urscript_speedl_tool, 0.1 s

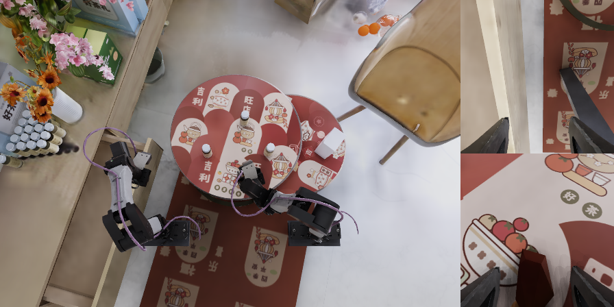R 59 1246 242, -32 62 71, 91 0 42, 54. L -368 1184 200, 0 100 -1, 97 -1 -26, 45. Camera 1262, 0 97 25, 100 0 0

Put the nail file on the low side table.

speedl(in_tool([0.022, 0.001, -0.014, 0.00, 0.00, 0.00]), a=5) # right
rq_move(96) # right
speedl(in_tool([0.000, 0.000, 0.000, 0.00, 0.00, 0.00]), a=5) # left
rq_move(124) # left
